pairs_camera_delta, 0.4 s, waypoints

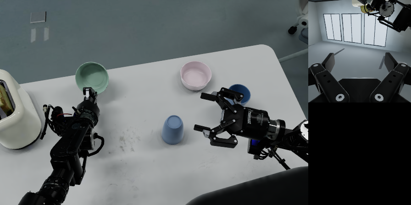R 107 20 699, -97 -23 12, -26 85 -46, 87. L -210 -27 982, -3 -48 88, -4 -88 -48, 3. Camera 914, 0 -47 -88

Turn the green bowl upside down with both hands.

R: position x=-6 y=-1 z=+0 rotation rx=+0.0 ry=+0.0 rz=+0.0 | L: position x=+36 y=+12 z=-82 rotation rx=+15.3 ry=+16.3 rz=+5.8 grip=-3
